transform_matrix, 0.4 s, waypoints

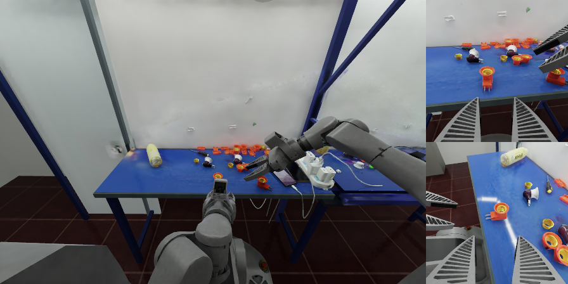R 294 -127 111, 18 68 -71, 96 -26 0, 70. L 200 -7 77, 85 -10 -52, -11 -99 0, 56. Base. Camera -240 26 569, 87 1 -50, 2 -100 1
right matrix: 0.189 0.965 0.184 0.294 0.685 -0.264 0.679 -0.127 0.704 -0.002 -0.710 0.111; gripper: 0.070
left matrix: 0.522 -0.111 0.846 0.200 -0.055 -0.994 -0.097 -0.007 0.851 0.004 -0.525 0.077; gripper: 0.056
base: 0.000 0.000 0.000

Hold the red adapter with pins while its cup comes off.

right matrix: 0.190 0.965 0.182 0.294 0.686 -0.263 0.679 -0.127 0.702 -0.004 -0.712 0.111
left matrix: 0.522 -0.112 0.845 0.199 -0.056 -0.994 -0.098 -0.008 0.851 0.004 -0.525 0.077
base: 0.019 0.005 0.002
